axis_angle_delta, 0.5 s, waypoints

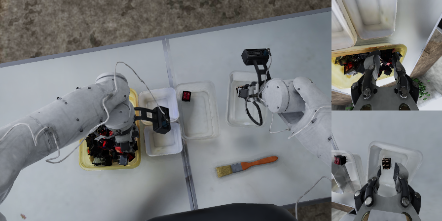R 453 -289 38, 36 16 -92, -5 -98 -19, 35. L 353 78 82, -29 -3 -96, -96 7 28, 29. Camera 204 2 1078, 22 -4 -97, -18 -98 0

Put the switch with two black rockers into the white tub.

right position: -0.7 -0.3 3.8; rotation: 0.60 0.36 0.71 0.3; gripper: 3.5
left position: 0.1 -0.4 3.7; rotation: 0.22 0.97 0.04 0.4; gripper: 1.5
